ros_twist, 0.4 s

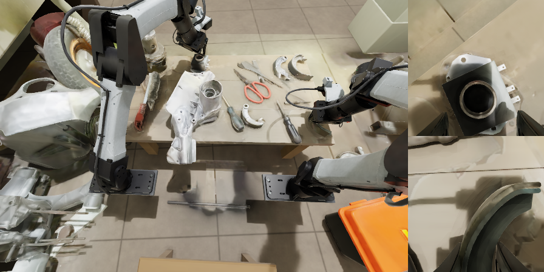R 235 -368 40, 28 2 -96, 0 -100 -2, 27. L 524 62 84, 33 -25 -91, -57 -82 2, 55. Camera -89 2 551, 43 4 -90, 4 -100 -2

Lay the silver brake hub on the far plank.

right_twist: {linear: {x: 0.216, y: 0.095, z: 0.075}, angular: {x: -0.01, y: -0.01, z: -0.21}}
right_gripper: {position: 0.000}
left_twist: {linear: {x: -0.091, y: 0.100, z: 0.129}, angular: {x: 0.00, y: 0.01, z: 0.60}}
left_gripper: {position: 0.074}
